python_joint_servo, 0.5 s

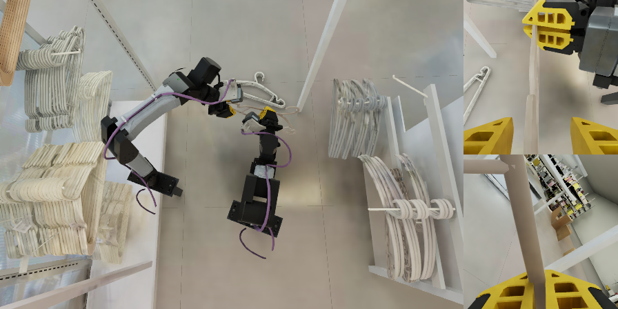R joints 9 86 20 63 -11 -54, 384 -138 605, 94 34 -4, 23 -54 81, 3. L joints -27 96 90 -52 28 35, 332 -26 658, 20 -63 -75, -94 -34 3, 37. Camera -46 -226 1543, 23 15 -96, 35 -93 -6
right.servo_j([0.150, 1.499, 0.355, 1.106, -0.195, -0.950])
right.gripper.move(0.003)
left.servo_j([-0.471, 1.674, 1.568, -0.915, 0.491, 0.605])
left.gripper.move(0.037)

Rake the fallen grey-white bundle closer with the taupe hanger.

right.servo_j([0.150, 1.499, 0.356, 1.106, -0.196, -0.950])
right.gripper.move(0.000)
left.servo_j([-0.478, 1.682, 1.557, -0.885, 0.466, 0.595])
